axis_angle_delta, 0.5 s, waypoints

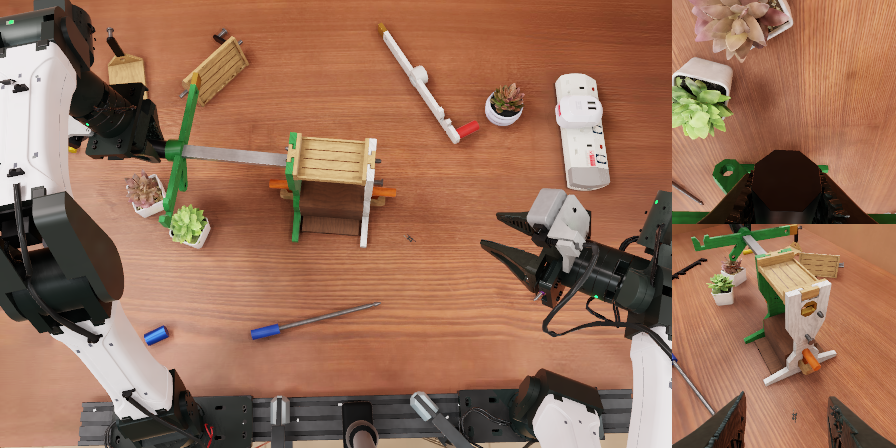R 211 -172 236, 50 76 -41, 84 -55 1, 38. L 376 276 149, -4 -29 -96, 99 -14 0, 24. Camera 27 19 880, 30 0 -95, -3 -100 -1

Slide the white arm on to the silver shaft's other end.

right position: 0.0 0.0 0.0; rotation: -0.06 -0.85 0.53 0.1; gripper: 3.7
left position: -0.9 -2.7 0.1; rotation: -0.65 0.55 0.53 0.8; gripper: 0.0
